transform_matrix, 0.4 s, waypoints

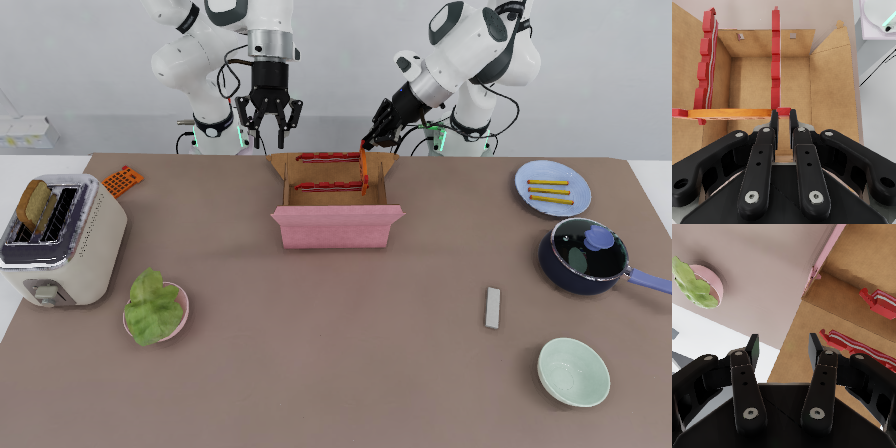R 391 -166 265, 61 -5 -79, -31 90 -29, 50. L 344 50 227, 2 -58 -81, -100 -2 -1, 13. Camera 1052 -32 900, -58 1 -81, 0 100 2
right matrix: -0.726 -0.312 0.613 0.391 -0.427 0.903 -0.045 -0.166 -0.539 -0.294 -0.789 0.265; gripper: 0.050
left matrix: 0.015 -1.000 0.020 0.344 -0.811 -0.024 -0.584 0.050 0.585 -0.008 -0.811 0.227; gripper: 0.013

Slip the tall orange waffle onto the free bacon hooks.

right matrix: -0.916 -0.017 0.400 0.415 0.002 0.999 0.048 -0.242 -0.400 0.044 -0.915 0.292; gripper: 0.021
left matrix: 0.015 -1.000 0.019 0.344 -0.812 -0.023 -0.583 0.051 0.584 -0.007 -0.812 0.227; gripper: 0.000
